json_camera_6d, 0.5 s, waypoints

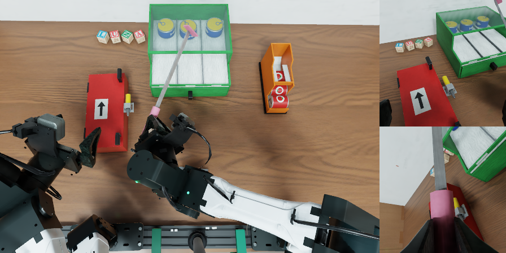R -89 -14 610, -27 -75 60, 59 37 72, 19. L -249 -1 547, 30 -73 62, 95 30 -10, 94. Camera 785, 3 -32 -95
{"right": {"position": [-0.089, -0.014, 0.610], "rotation": [0.760, -0.551, -0.346, 0.592, 0.366, 0.718], "gripper": 0.019}, "left": {"position": [-0.249, -0.001, 0.547], "rotation": [0.112, -0.619, -0.777, 0.948, 0.302, -0.103], "gripper": 0.094}}

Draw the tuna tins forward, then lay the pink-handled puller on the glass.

{"right": {"position": [-0.050, -0.032, 0.547], "rotation": [0.932, -0.241, 0.271, -0.192, 0.308, 0.932], "gripper": 0.000}, "left": {"position": [-0.172, -0.049, 0.530], "rotation": [-0.206, -0.872, -0.444, 0.680, 0.198, -0.706], "gripper": 0.052}}
